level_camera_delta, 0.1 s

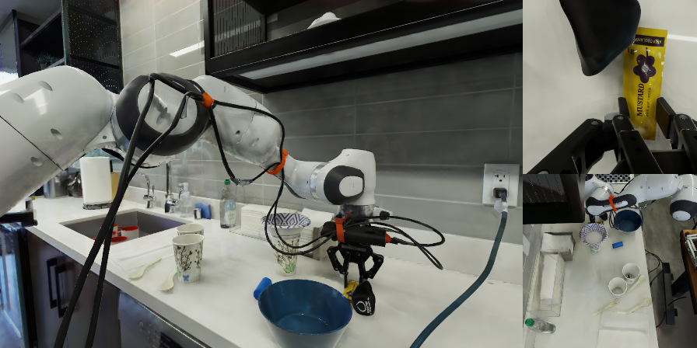R 234 347 626, -1 100 -1, -88 0 48, 32. Camera 359, 0 9 100, 100 1 0

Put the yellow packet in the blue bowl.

R483479518501499500468
